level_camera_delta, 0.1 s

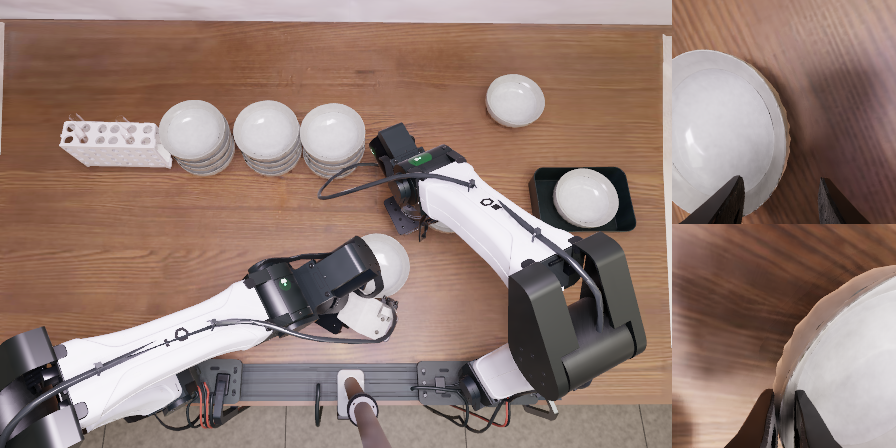R 164 728 232, 26 96 13, 88 -29 39, 10. L 36 699 83, 42 90 12, -39 29 -87, 37. Camera 785, 1 96 28, 100 -1 0

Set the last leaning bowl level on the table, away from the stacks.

R501504499498500499490 L500500500500500500501
